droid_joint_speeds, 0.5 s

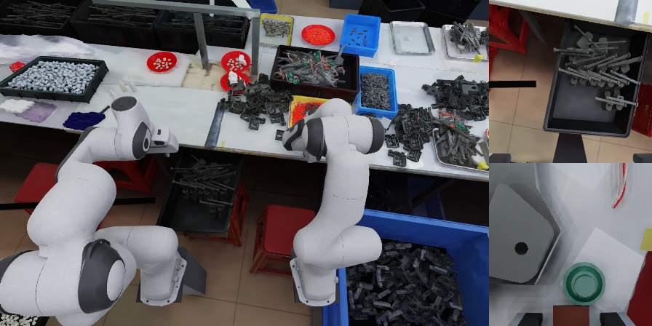R joints 2 36 -4 -124 5 159 117, 549 -329 11, -1 -1 -100, -98 -21 1, 36. L joints 1 -38 0 -158 0 121 44, 336 310 318, 2 0 -100, 3 -100 0, 78. Camera -183 -32 1155, 50 1 -87, 0 -100 -1

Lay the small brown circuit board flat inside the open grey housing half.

[0.04, -0.12, -0.01, 0.01, -0.02, -0.13, 0.03, 0.75, 0.00, 0.00, 0.00, 0.00, 0.00, 0.00, 0.00, 0.00]
